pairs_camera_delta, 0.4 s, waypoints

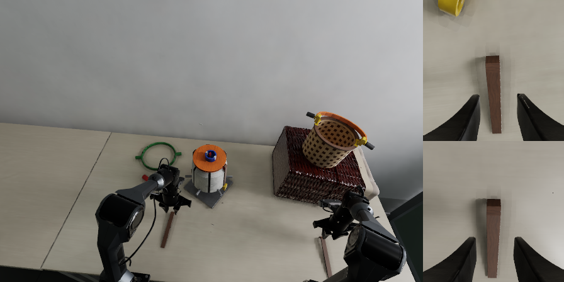R 459 368 880, -4 78 62, 100 6 -1, 32. L -163 284 929, -6 77 64, 98 17 -12, 33. Camera 962, 3 -66 -75

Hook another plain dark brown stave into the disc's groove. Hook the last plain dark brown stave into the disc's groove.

R: position x=+0 y=+0 z=+0 grip=+1 | L: position x=-5 y=+1 z=-2 rotation rx=-1.0 ry=-1.1 rz=-0.4 grip=+1
